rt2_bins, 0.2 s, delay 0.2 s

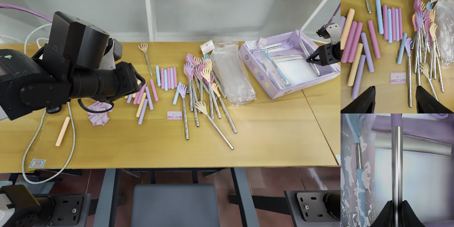R 480 -481 104, 49 9 -87, 27 -96 5, 8. L 306 151 185, 53 -43 -73, -1 -86 51, 41. Camera 43 60 530, 45 -1 -89, -1 -100 1

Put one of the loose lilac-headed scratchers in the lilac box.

0 139 112 111 129 135 128 255 128 128 128 128 128 128 142
